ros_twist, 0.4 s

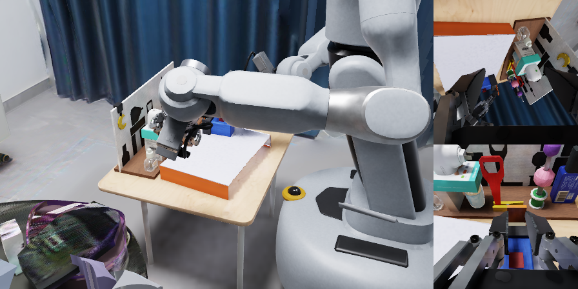R 430 -67 126, 86 5 -51, 4 -100 -2, 21. L 386 272 213, 42 -56 -71, 91 22 36, 72. Camera -54 1102 756, 32 -80 -51, -93 -36 -1

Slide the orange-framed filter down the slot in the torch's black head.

right_twist: {linear: {x: -0.001, y: 0.001, z: -0.025}, angular: {x: 0.00, y: 0.00, z: 0.00}}
right_gripper: {position: 0.011}
left_twist: {linear: {x: 0.000, y: 0.000, z: 0.000}, angular: {x: 0.00, y: 0.00, z: 0.00}}
left_gripper: {position: 0.073}
